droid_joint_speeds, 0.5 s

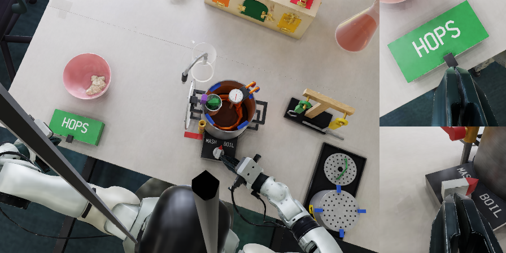R joints -32 -63 67 -11 40 -15 19, 207 -27 34, 23 91 -34, 97 -24 1, 0. L joints -23 124 -117 8 -100 -53 -53, 81 389 85, 53 -24 -82, -41 -91 0, 0. Camera 87 24 936, 18 7 -98, 38 -92 0

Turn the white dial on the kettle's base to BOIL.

[0.00, 0.01, 0.01, -0.03, -0.02, 0.03, -0.03, 1.00, 0.00, 0.00, 0.00, 0.00, 0.00, 0.00, 0.00, 1.00]
